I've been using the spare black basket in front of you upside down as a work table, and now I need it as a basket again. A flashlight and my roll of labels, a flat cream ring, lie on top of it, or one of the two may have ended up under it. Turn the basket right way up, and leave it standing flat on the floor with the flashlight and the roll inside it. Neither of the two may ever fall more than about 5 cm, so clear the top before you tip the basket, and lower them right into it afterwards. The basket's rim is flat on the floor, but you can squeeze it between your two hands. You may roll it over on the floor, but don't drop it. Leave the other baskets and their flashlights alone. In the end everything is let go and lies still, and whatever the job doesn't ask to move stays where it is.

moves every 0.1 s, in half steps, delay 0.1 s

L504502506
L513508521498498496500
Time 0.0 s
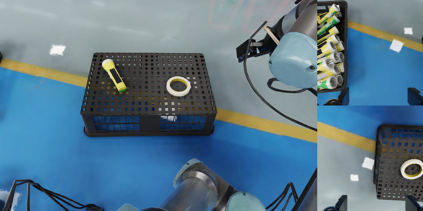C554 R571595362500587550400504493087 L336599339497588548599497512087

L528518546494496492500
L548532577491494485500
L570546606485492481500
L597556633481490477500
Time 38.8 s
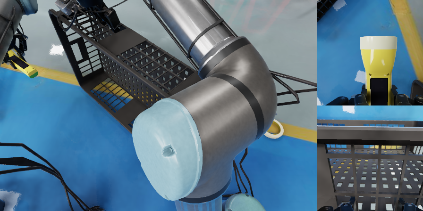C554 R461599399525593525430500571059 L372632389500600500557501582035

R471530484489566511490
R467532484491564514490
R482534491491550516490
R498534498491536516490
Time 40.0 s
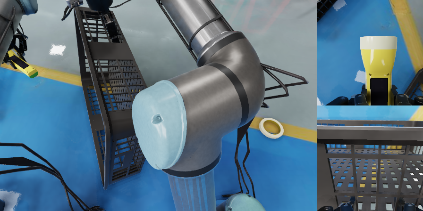C554 R464608399516599506462500592059 L372632389500600500557501582035

R541514514498500506490
R543512514498500506490
R541512514
R541514514498500506490
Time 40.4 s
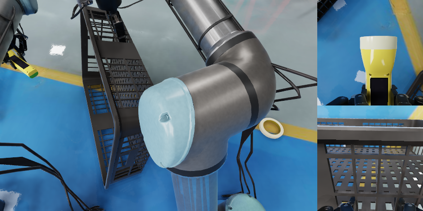C554 R469609402512599505462500593059 L372632389500600500557501582035

R541514514498500506490
R541514514498500506490
R541516514498500506490
R543516514498500506490
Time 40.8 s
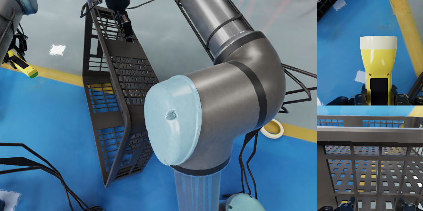C554 R474610404510599504462500593059 L372632389500600500557501582035

R543516514498500506490
R543516514498500506490
R541514514498500506490
R541514514496500506490
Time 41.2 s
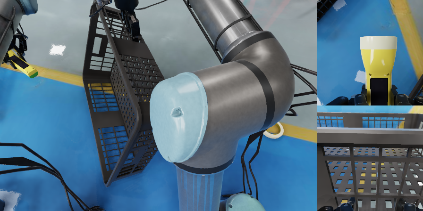C554 R480611406507600503462500593059 L372632389500600500557501582035

R541516514496500508490
R541516512495500510490
R541518512495500510490
R541518512495500510490
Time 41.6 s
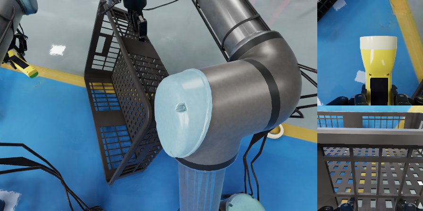C554 R485613408503600501462500593059 L372632389500600500557501582035

R539518512495500512490
R541518514495500512490
R539518512495500510490
R539518512495500512490
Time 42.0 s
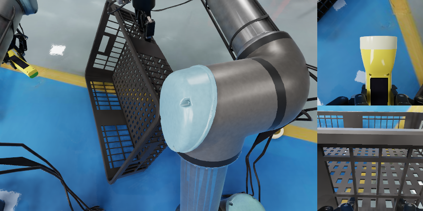C554 R490614410499600499462500593059 L372632389500600500557501582035

R537520512495500512490
R537520512495500514490
R537522512495498514490
R539522512493498514490
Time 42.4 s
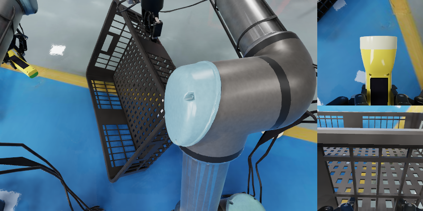C554 R495616412494600497462500593059 L372632389500600500557501582035

R539520514493498514490
R539520514493500514490
R537522512493500514490
R535526512493500514490
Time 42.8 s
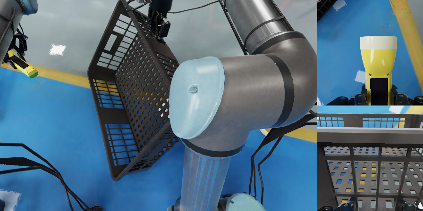C554 R500618414487599495462500593059 L372632389500600500557501582035

R535528512493500514490
R535530512493500514490
R535530512493500514490
R535532512493500514490
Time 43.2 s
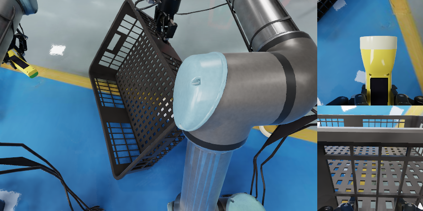C554 R505621416481598492462500593059 L372632389500600500557501582035

R535532512493500514490
R536532510493500514490
R534530510493500514490
R534532510493500514490
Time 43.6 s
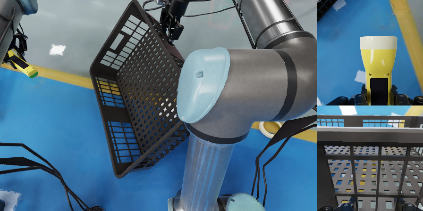C554 R509623418476597490462500593059 L372632389500600500557501582035

R532534510493500514490
R532536510493500514490
R532536510493500514490
R532536510493500514490
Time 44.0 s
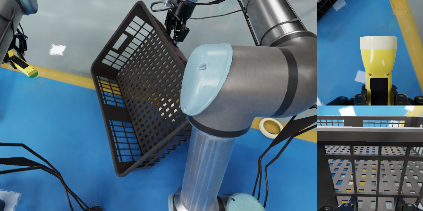C554 R513626420471595488462500593059 L372632389500600500557501582035

R532536510493500514490
R532536510493500514490
R532536510493500514490
R530538510493500514490
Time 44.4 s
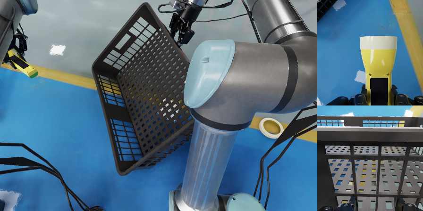C554 R518630422464592486462500593059 L372632389500600500557501582035

R530538510493500514490
R528540509493500514490
R528540509493498514490
R528542507493498514490
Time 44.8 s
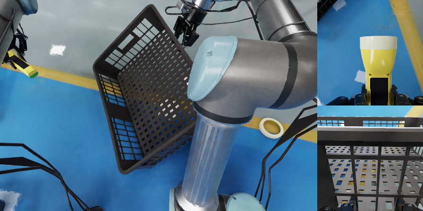C554 R522633423460590484462500593059 L372632389500600500557501582035

R528542507493498514490
R528542507493500514490
R528540507493500514490
R526542507493500514490
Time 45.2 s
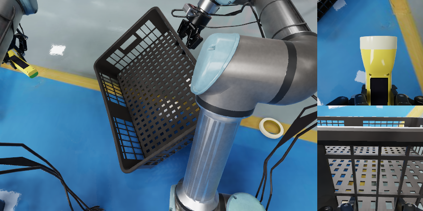C554 R526638425455587482462500593059 L372632389500600500557501582035

R524542507493500514490
R524544507491500514490
R524544507491500514490
R524544507491500514490
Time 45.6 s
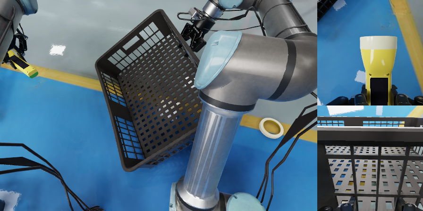C554 R530643426449583479462500593059 L372632389500600500557501582035

R524544507493500514490
R524544507493500514490
R522542507493500514490
R522542507493500514490
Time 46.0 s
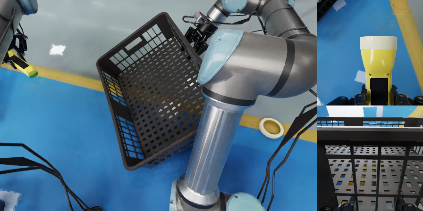C554 R532647427445580478462500593059 L372632389500600500557501582035

R520544505493500514490
R520544505493498514490
R518546505493498514490
R518546505493498514490
